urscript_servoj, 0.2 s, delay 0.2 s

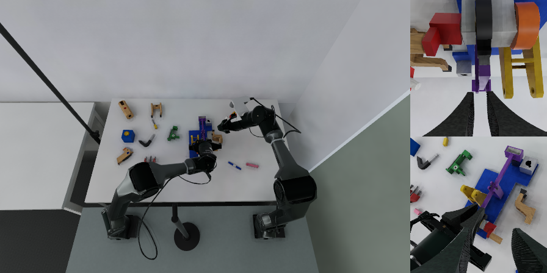R joints 11 93 -80 31 60 -26, 356 -125 233, 30 53 -79, 50 -79 -34, 41. L joints -62 119 -83 64 52 75, 364 -45 103, 80 3 -60, -5 100 -1, 16. Camera -120 -36 980, 50 -1 -87, 0 -100 1
servoj([0.1981, 1.6193, -1.3902, 0.5372, 1.0438, -0.4607]) # right
rq_move(144) # right
servoj([-1.0842, 2.0746, -1.4500, 1.1122, 0.9124, 1.3118]) # left
rq_move(212) # left

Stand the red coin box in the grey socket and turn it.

servoj([0.2793, 1.7913, -1.5696, 0.2711, 1.0992, -0.5340]) # right
rq_move(143) # right
servoj([-1.0745, 1.8603, -1.3330, 0.8844, 0.8994, 1.3498]) # left
rq_move(215) # left
